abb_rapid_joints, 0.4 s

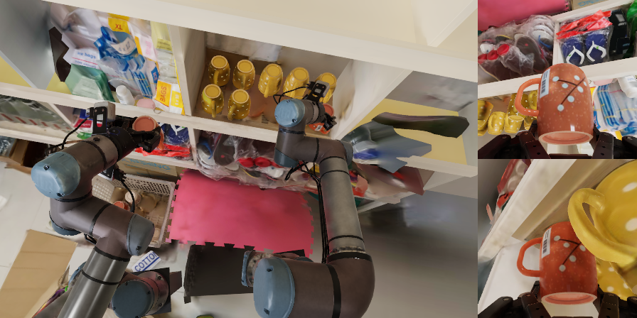R joints 76 -93 111 -145 -126 39, 535 -434 84, 33 -69 -64, 90 43 0, 64. L joints 61 -118 111 -132 -92 2, 461 165 222, 65 -40 -64, 52 85 1, 64. Camera 86 4 920, 34 -11 -94, -13 -99 7
T_ROB_R: MoveAbsJ [76.4,-93.1,111.5,-144.7,-126.2,39.2], vmax, fine, tool0;
T_ROB_R: g_MoveTo 64.0;
T_ROB_L: MoveAbsJ [60.8,-117.8,110.9,-132.4,-91.7,2.4], vmax, fine, tool0;
T_ROB_L: g_MoveTo 64.4;

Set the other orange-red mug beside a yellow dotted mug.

T_ROB_R: MoveAbsJ [76.4,-95.9,98.1,-129.0,-126.2,39.2], vmax, fine, tool0;
T_ROB_R: g_MoveTo 24.1;
T_ROB_L: g_MoveTo 23.7;
